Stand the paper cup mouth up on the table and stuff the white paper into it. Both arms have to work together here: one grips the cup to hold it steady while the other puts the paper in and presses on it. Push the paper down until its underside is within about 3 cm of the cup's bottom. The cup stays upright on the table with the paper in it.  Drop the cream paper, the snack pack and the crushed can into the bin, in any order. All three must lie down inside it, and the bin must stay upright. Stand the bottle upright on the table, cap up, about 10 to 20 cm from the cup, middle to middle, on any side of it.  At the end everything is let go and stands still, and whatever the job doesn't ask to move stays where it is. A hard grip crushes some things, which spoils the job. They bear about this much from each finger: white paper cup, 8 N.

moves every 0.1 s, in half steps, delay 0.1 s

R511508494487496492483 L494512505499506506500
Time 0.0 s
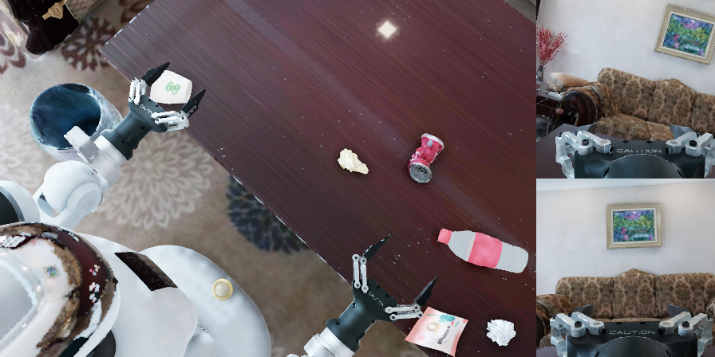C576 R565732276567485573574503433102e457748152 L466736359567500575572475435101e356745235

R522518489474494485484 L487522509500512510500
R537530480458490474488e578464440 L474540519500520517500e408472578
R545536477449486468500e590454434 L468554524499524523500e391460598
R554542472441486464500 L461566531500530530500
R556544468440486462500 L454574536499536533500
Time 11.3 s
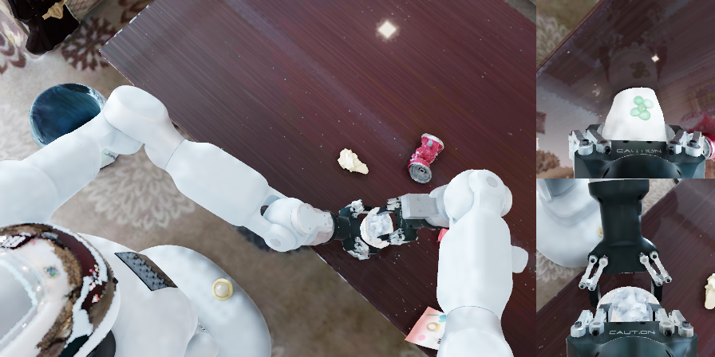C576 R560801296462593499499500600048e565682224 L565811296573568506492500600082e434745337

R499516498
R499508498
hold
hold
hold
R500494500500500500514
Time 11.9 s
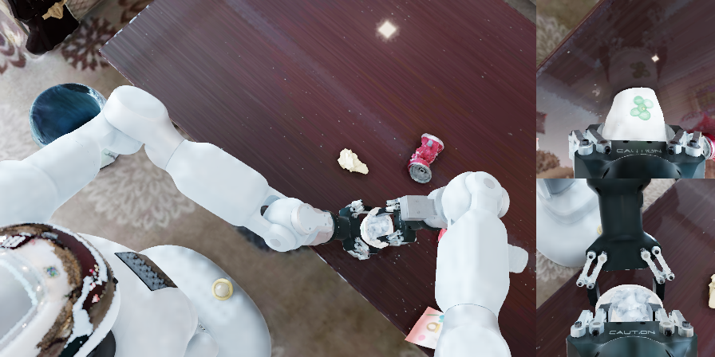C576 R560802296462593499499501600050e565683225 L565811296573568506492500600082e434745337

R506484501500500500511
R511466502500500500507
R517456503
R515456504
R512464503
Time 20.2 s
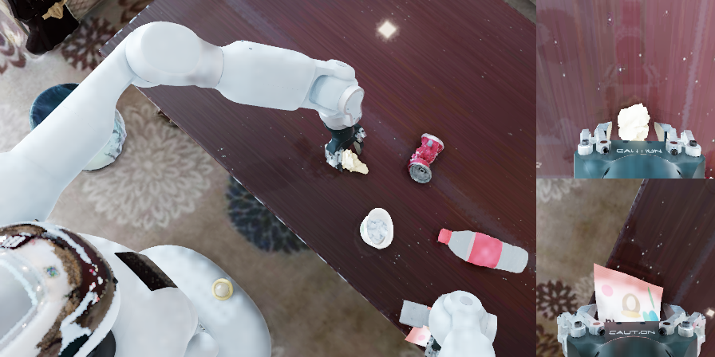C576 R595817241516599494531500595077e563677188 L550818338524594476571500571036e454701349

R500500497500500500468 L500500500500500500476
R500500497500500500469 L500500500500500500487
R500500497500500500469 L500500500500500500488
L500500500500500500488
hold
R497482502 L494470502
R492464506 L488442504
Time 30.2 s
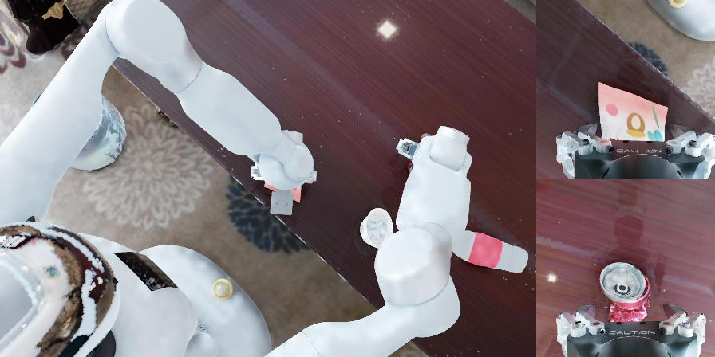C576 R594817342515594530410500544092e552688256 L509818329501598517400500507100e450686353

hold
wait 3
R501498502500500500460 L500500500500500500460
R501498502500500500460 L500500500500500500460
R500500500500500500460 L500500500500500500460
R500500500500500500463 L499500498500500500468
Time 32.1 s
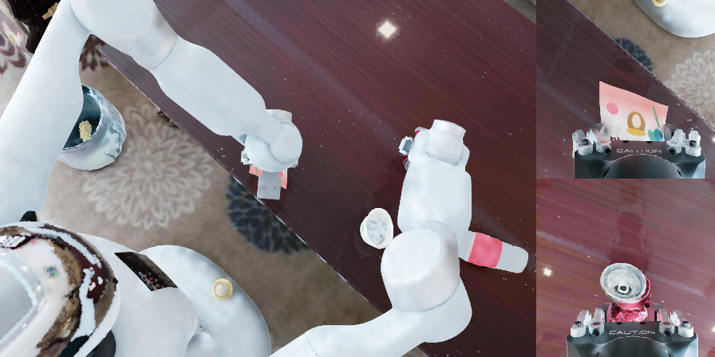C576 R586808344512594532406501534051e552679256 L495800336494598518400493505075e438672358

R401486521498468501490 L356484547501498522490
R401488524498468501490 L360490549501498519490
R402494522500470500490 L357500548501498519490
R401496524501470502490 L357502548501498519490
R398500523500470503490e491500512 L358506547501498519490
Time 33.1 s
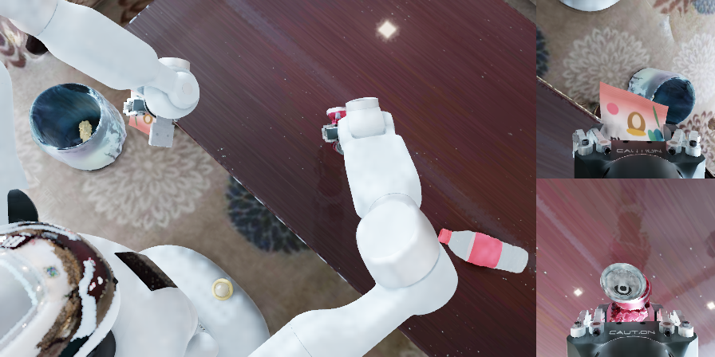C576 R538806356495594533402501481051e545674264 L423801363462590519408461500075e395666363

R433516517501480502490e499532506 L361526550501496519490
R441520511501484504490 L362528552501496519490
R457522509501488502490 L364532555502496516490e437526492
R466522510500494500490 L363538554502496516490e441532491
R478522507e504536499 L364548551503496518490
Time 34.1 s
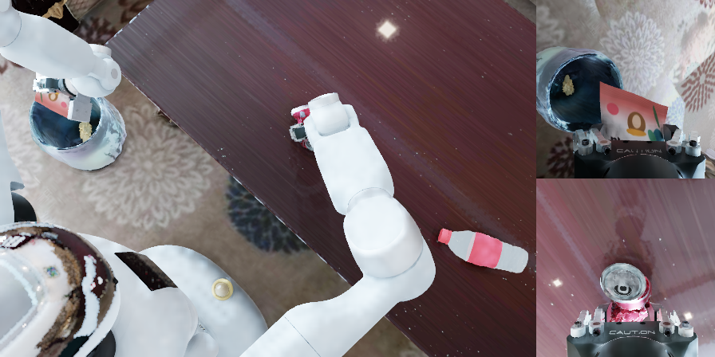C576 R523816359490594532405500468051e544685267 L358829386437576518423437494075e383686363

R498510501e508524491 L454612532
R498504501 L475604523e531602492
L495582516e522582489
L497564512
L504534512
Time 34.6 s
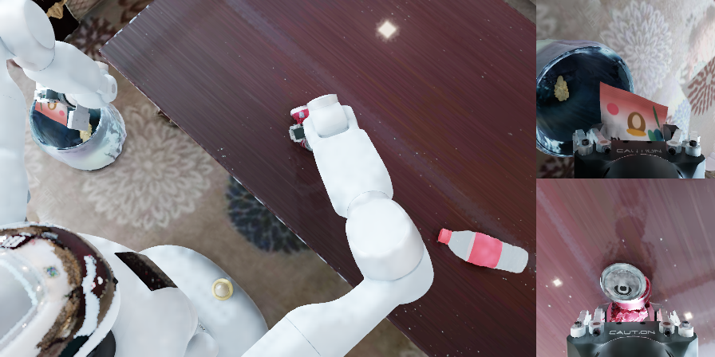C576 R523817359490594532405501468051e544688267 L351854390436574518424436494075e391707363

L503512508
L504502505
L504502499
L504502499
L504502499
L503502498
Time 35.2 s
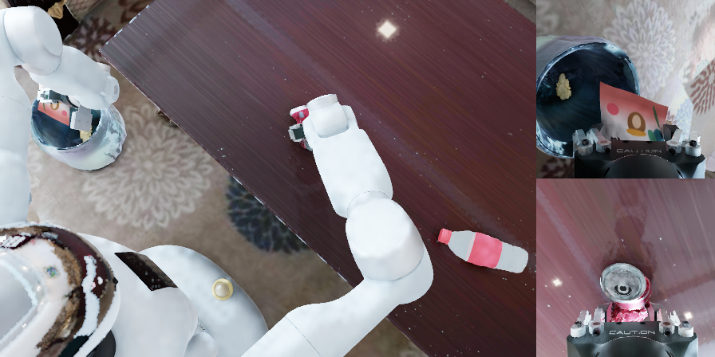C576 R523817359490594532405500468051e544688267 L351855390436574519424436494075e392710362

hold
hold
R500500500500500500540 L502500499500500500526
R500500500500500500540 L502500499500500500526
R502480493500500500534 L502468499500500500523
R505460486500500500515 L503436498500500500507
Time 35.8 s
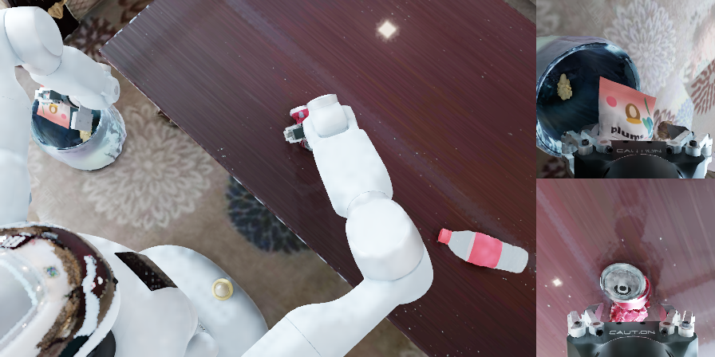C576 R524815358490594532405501468088e546685264 L352851391436574519424436494100e389703362

R510438480 L510402497500498497500
R508430474 L519384486
R517420465502514499500 L550382480497496490500
R522414459503528498500 L572388469495494484500e402410468
R523424453506538498500 L596404469496492481500e412438465
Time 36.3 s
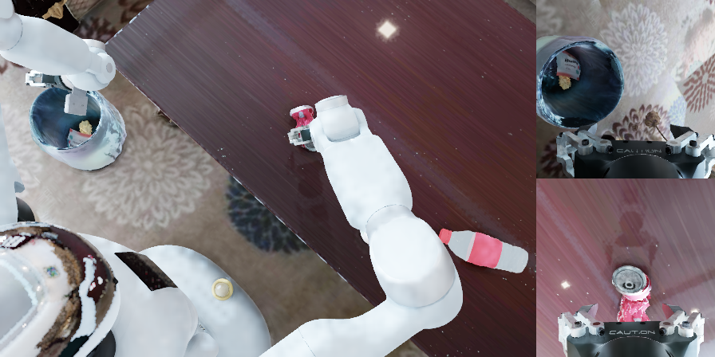C576 R529799351495594534402502479090e551675256 L361824390440578517420440491100e378685362

R523436453506544498500 L616422465496490478500
R524454452505546496500e512456462 L632436467496492478500
R531462457506548495500e505458474 L632446467496492478500
R540474453505550494500 L636456469497492480500
R542484452504552495500 L641462476499494481500
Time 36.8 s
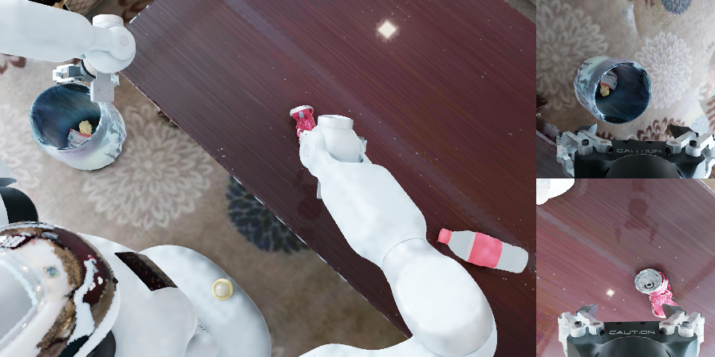C576 R539787340516592537403507525090e556667245 L393808382454588510411456485100e371675359

R541488455505552496500 L641468473499494481500
R542490456506552495500 L640472474499494481500
R546498454506552495500 L639476472498494484500
R543504454505550496500 L643478474498494484500
R550508453505552496500 L642482477499494486500
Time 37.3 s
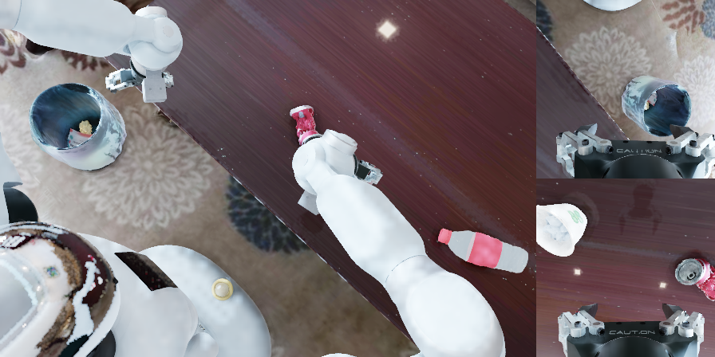C576 R552785328537588529426509567090e559669241 L430801374469595505407470480100e385673363

R551510455505552496500 L641484478499492486500
R554512452505554496500 L641484478501494484500e570514511
R557512453505554494500 L640484481501494484500e570518508
R559514452505554494500 L641486476498492484500
R559518452506552495500 L645486478499492486500
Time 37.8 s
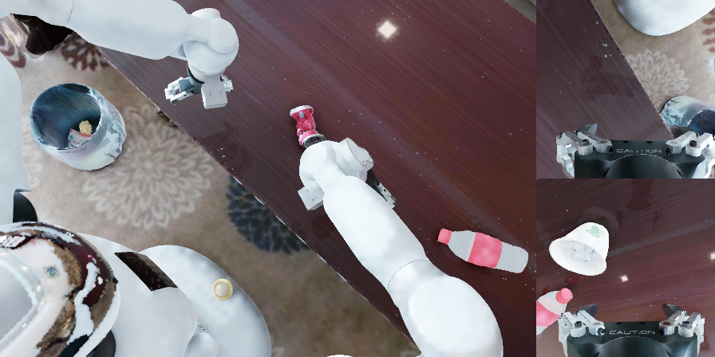C576 R567788316551585511467507594090e560673240 L466797366481598502405483475100e405675365

R562518449506554495500e501512502 L643486479499494486500
R565520447505554496500e501510504 L643486479499494486500
R566516451504550495500 L642488480499492486500
R563516451505550494500 L645488480499492486500
R552516456504542495500 L630488484501492487500
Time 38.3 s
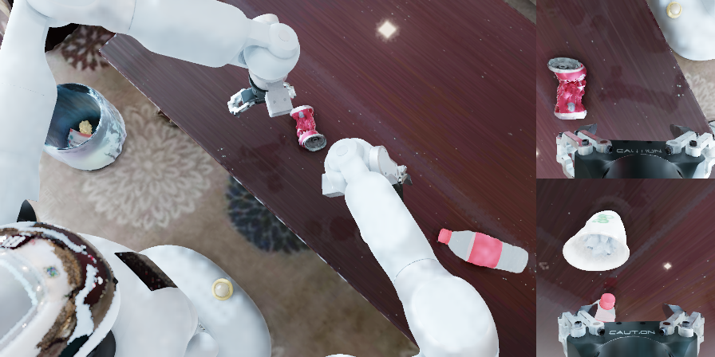C576 R583792303555583491514502599090e560678240 L503794359494600500405494470100e426679363

R542514466503534498500 L617490486502494489500e569528479
R532510476503526498500 L586494492501494492500e550526483
R526508481503520498500e496496508 L559496496501496494500
R510504490502510499500e496490511 L528496504
R509496498 L510498503
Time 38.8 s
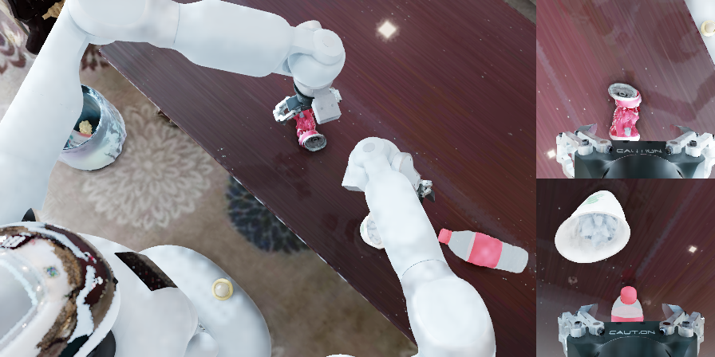C576 R590795297554582481534500594090e561680240 L523793355500600500406500467100e439683359

R501496502
hold
hold
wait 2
R518526494500500500468 L502532503498502501491
R536554488500500500468 L505564504498504501491
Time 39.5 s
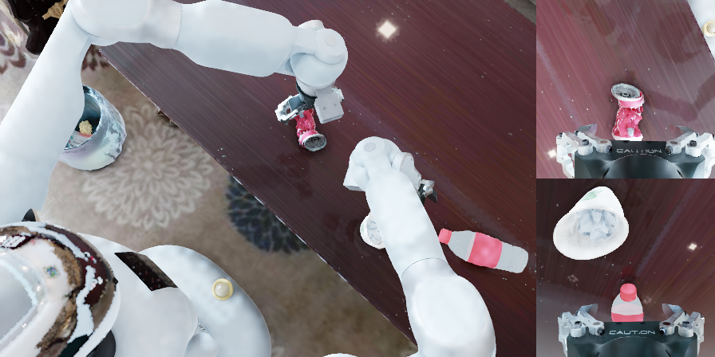C576 R592797298554582482533499594074e560683240 L523796356500600499405500468096e441687358

R551582475498502501476 L502598506500502500494
R561590472497502500493 L503608508
R554574475 L499590506
R539556482 L501562504e507550490
R518526494 L503526508e499528496
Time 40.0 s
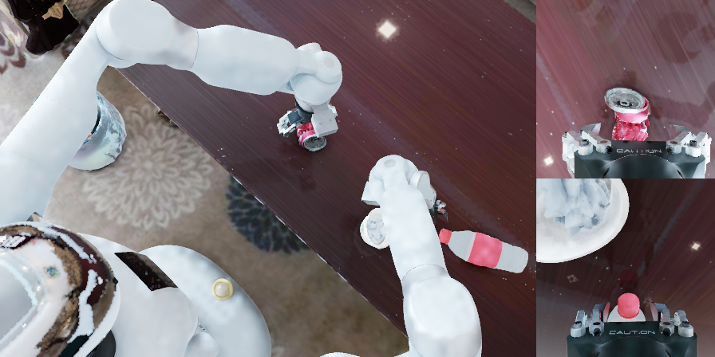C576 R603814293554582480534500594059e560692240 L523818356500600499405500468092e444697356

R505510496 L500508500
L505494504
L502496503
hold
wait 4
R500500500500500500463 L500500500500502500460
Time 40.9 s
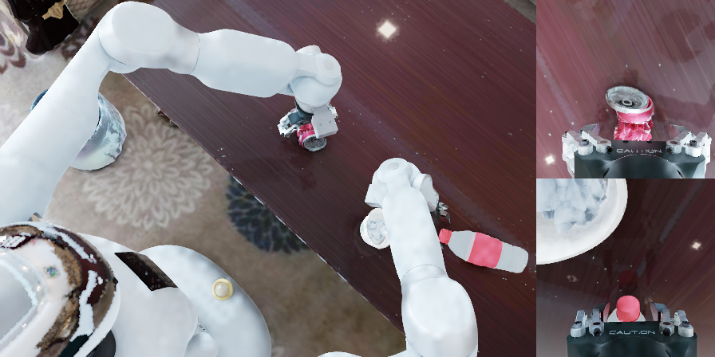C576 R604815293554582480534500594059e560694240 L523818357500600499405500468092e444700356

R500498500500500500463 L500500500500502500460
R500500500500500500473 L500500500500500500460
R500500500500500500490 L500500500500500500463
R500500500500500500490 L500500500500500500475
R500500500500500500490 L500500500500500500476
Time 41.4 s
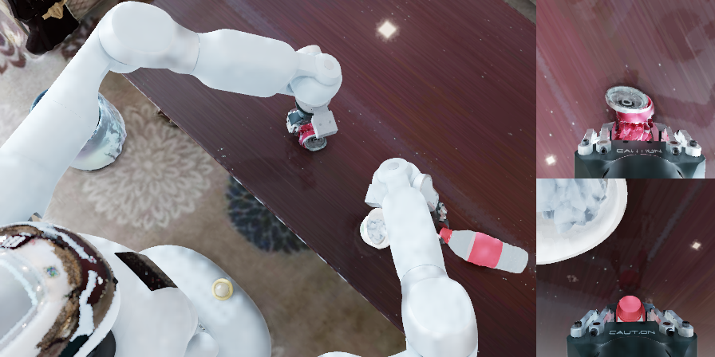C576 R604815293554582480534500594032e560693239 L523818357500600499405500469050e443698356

L500500500500500500476
hold
R500476500 L494470502
R500452497 L488442501
R503430498501500502490 L456422510501500504490
R500424497502500503490 L420422509503502510490
R496414495513506515490 L386442517505500516490
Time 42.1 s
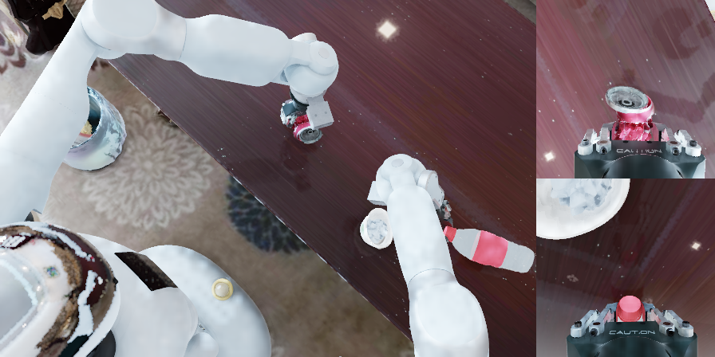C576 R604803292553582481534500594032e562686233 L515803360497600501405497468050e436690360

R491404492523510525490 L370464516504502519490
R495406486531514532490 L358482520504502519490
R486418488534514537490 L358488523506502518490
R488434484536516538490 L357498521504500519490
R491440487536516538490 L358502520503500518490
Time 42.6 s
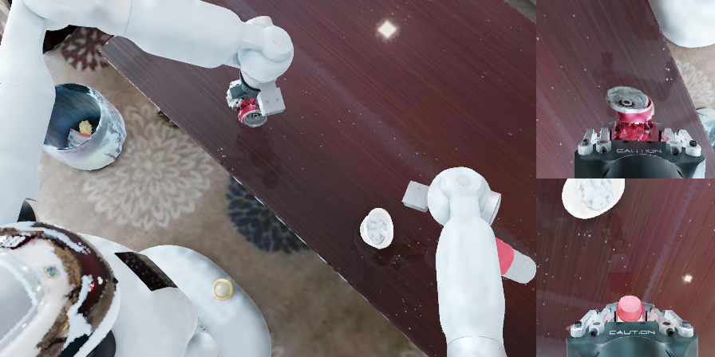C576 R599782288521598502548488587032e565677206 L476798367479598506407482468050e414680365

R490450483536516538490 L358504523505500516490
R493454483536518538490 L358508520505502516490
R493460480536518538490 L360512519503502518490
R493466478536518538490 L358512520502500516490
R494472475534518540490 L358514523502500516490
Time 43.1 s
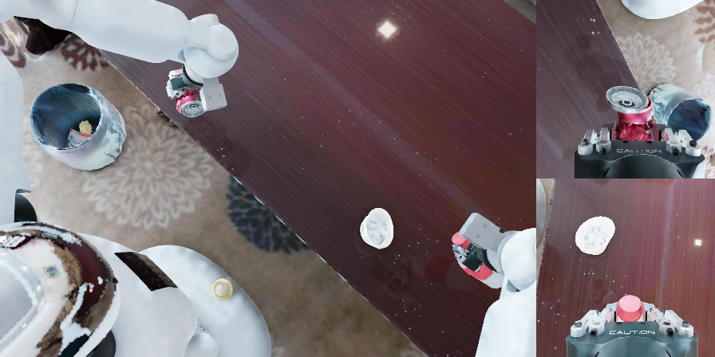C576 R596772285491595530563482575032e563679185 L444799373466594510410471467050e397676365

R492476476534518540490e482512446 L358518523503500518490
R492480476534518540490 L361522520505500516490e442490488
R496486471531518539490 L361522520503500515490e442490485
R497496472530516537490 L359526522502500516490
R497500475529516536490 L361530523502500516490
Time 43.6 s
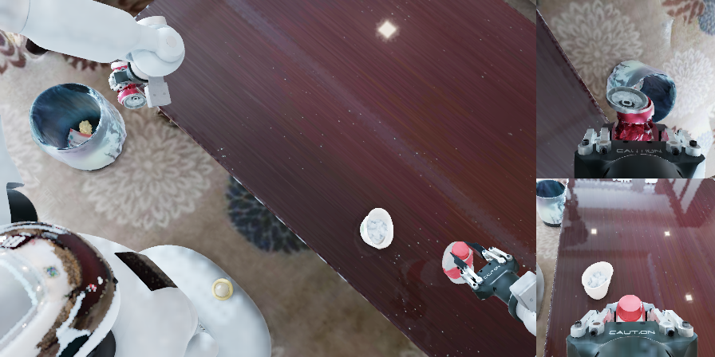C576 R592766280466572561579487560032e559684174 L408804380453587514415460466050e381676362

R496512478523514528490 L363536524505500516490
R499520481519510523490 L365540525505498516490
R498526487511506514490 L366550524505498516490
R501532487503504508490 L369556527505498516490
R499524496e506494515 L376570524505498516490
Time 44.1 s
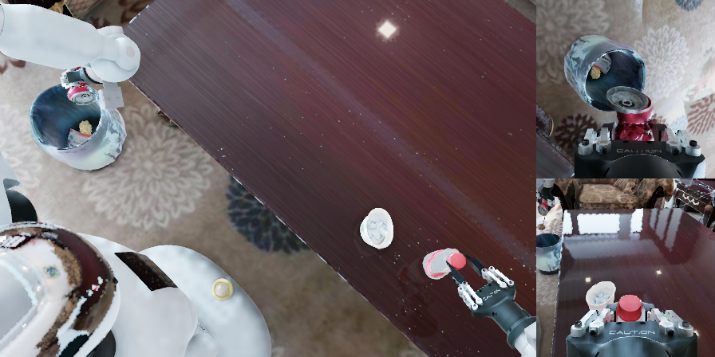C576 R591770277460555573585493552032e558688172 L375816386442579517421450464050e374682360

R499526496e507490517 L383582524503500515490
R502520499 L405600523503500510490
R502516499 L424614521504498505490
R502516499 L455608520
R500520497 L475594516
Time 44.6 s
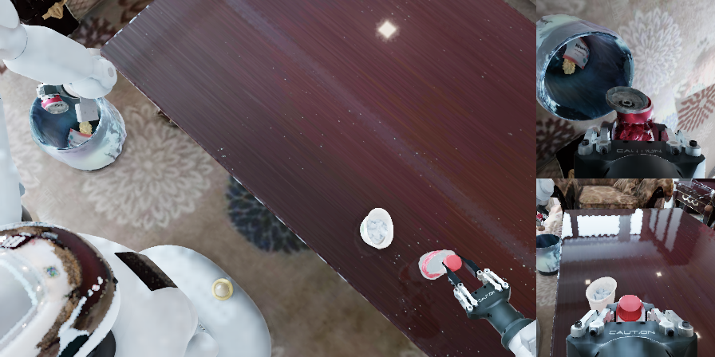C576 R591775276459555573585493552032e560688175 L352845390436575518425445463050e381699362

R500512500 L492576513e528574491
R500510497 L496562511e519564489
R500510497e503490508 L497532510
R500510497e503490508 L502510506
R499510496 L501500504
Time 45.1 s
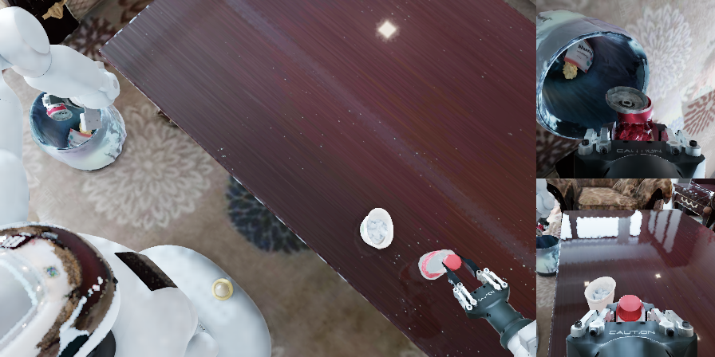C576 R591775277459554574585493552032e560687176 L351855391436575519425445463050e386711361

R501510494
R499510496
R499510496
R498510494
R498510494
R500510493
R501510494
R501510494
R498510494
R498510494
R500510493
R499506496497500500540 L500500500500500500540
R500502497500500500540 L500500500500500500540
R501496502501500502540 L501484502496500488534
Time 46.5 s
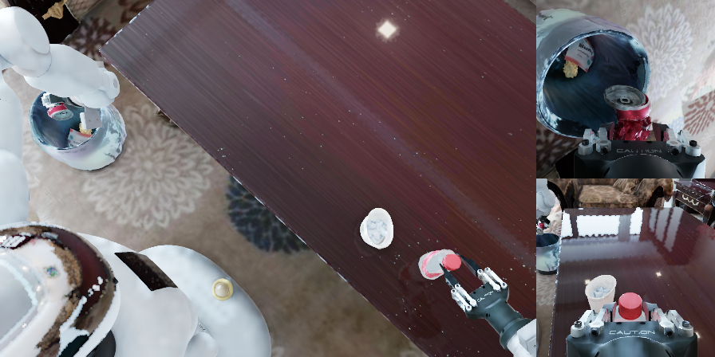C576 R591776277459555573585493552059e560687176 L352855391436575519425445463075e382708360

R501496502500500500521 L501466502492500476514
R508490487500500500509 L491450502489500461500
R515480474 L494450492483500450500
R526470461 L487446499482498446500
R529464459 L489448506484498445500
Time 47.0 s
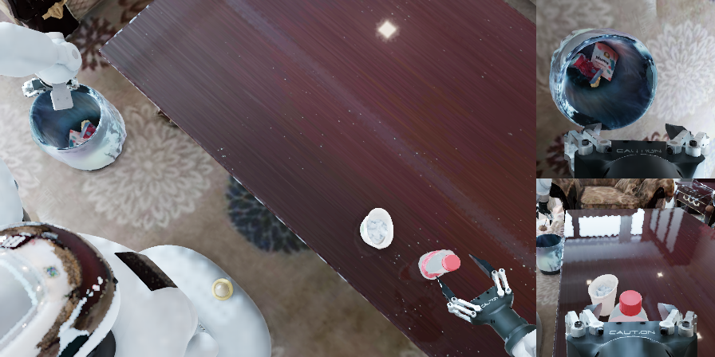C576 R593772271459555573584493553079e559686173 L353842393474596507408477469089e359692352

R533456451 L483448517489498458500
R537450443 L477448527494498475500
R537450443 L487458529499498488500
R538452447 L485468526
R529454461 L489478516
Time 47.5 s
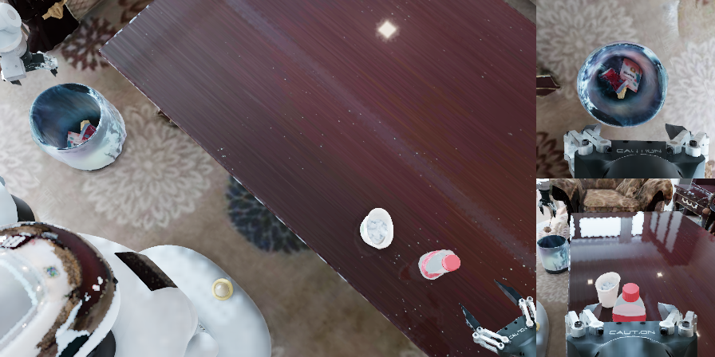C576 R600762258458554573584493553079e557684169 L350833398490599503405492469089e344687342

R523458473 L491484514
R506470495 L490492507
R498482511 L492496503
R494492512 L494500499
R496496505 L496500498
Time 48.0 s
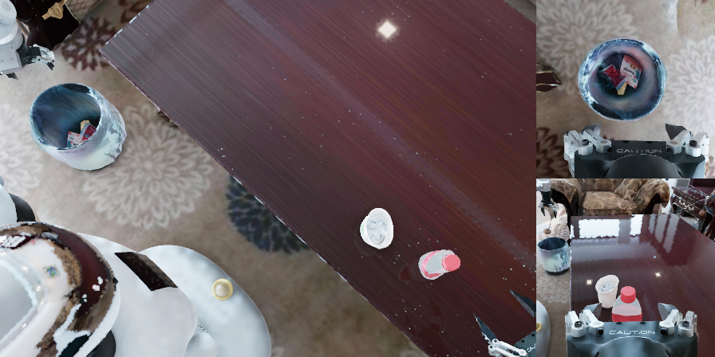C576 R602756257459554573585493553079e556683167 L349830400490599503405492469089e343687341

hold
hold
hold
hold
hold
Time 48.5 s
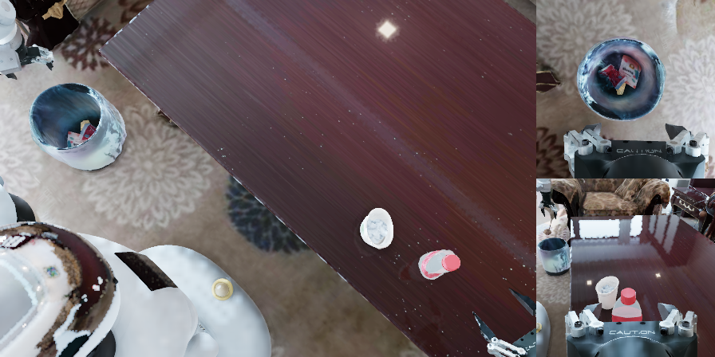C576 R602756257459554573585493553079e556683167 L349830400490599503405492469089e343687341

hold
hold
hold
hold
hold
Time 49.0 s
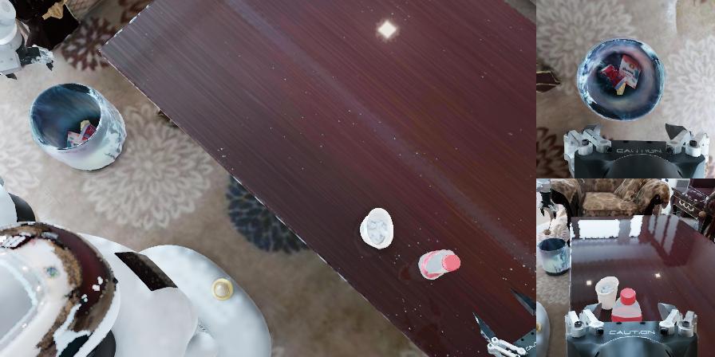C576 R602755257459554573585493552079e556683167 L349830399490599503405491469089e342687341

hold
hold
hold
hold
hold
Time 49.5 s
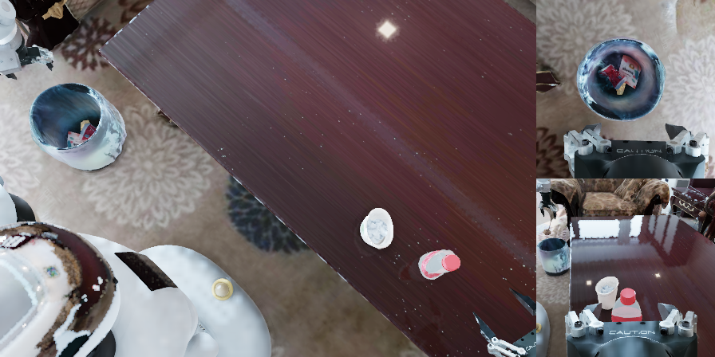C576 R602755257459554573585493552079e556683167 L349830399490599503405491469089e342687341

done
